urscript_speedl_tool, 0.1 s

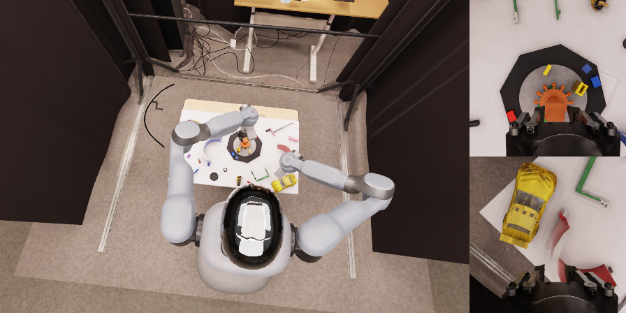R 333 1288 376, 24 94 24, -71 0 70, 30. L 79 1302 531, 0 100 -1, -96 0 -29, 36. Camera 1400, 1 95 31, 100 -1 0

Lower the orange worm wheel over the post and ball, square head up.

speedl(in_tool([0.000, 0.000, 0.000, 0.00, 0.00, 0.00]), a=5) # right
rq_move(180) # right
speedl(in_tool([-0.003, 0.000, -0.020, 0.00, 0.00, 0.00]), a=5) # left
rq_move(149) # left
